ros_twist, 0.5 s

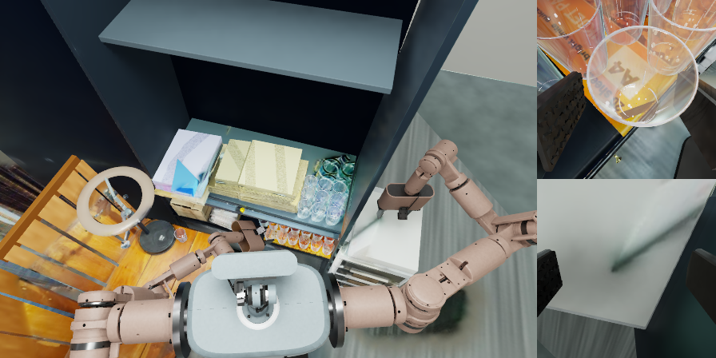R 346 -493 393, -1 2 -100, 6 100 2, 82. L 428 -45 59, 29 -64 -71, -92 -40 -1, 60. Camera -127 -18 1483, 51 -3 -86, -6 -100 0

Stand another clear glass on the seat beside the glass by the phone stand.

right_twist: {linear: {x: 0.000, y: 0.000, z: 0.000}, angular: {x: 0.00, y: 0.00, z: 0.00}}
right_gripper: {position: 0.082}
left_twist: {linear: {x: 0.000, y: -0.003, z: 0.001}, angular: {x: -0.01, y: 0.00, z: 0.01}}
left_gripper: {position: 0.040}
